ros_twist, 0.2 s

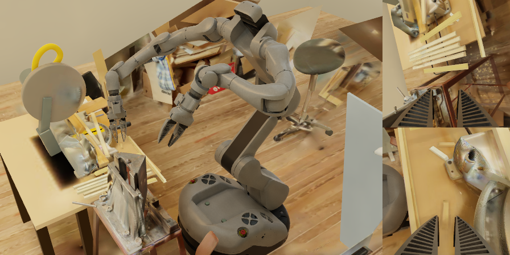R 542 -356 30, 16 44 -88, 94 -33 1, 28. L 519 100 289, 53 -14 -84, -80 25 -54, 44. Base. Camera 1199 1331 1320, -45 -69 -56, -83 55 0

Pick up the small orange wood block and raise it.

right_twist: {linear: {x: 0.000, y: 0.007, z: -0.022}, angular: {x: 0.00, y: 0.01, z: -0.03}}
right_gripper: {position: 0.030}
left_twist: {linear: {x: 0.000, y: 0.000, z: 0.000}, angular: {x: 0.00, y: 0.00, z: 0.00}}
left_gripper: {position: 0.045}
cmd_vel: {linear: {x: 0.000, y: 0.000}, angular: {z: 0.00}}
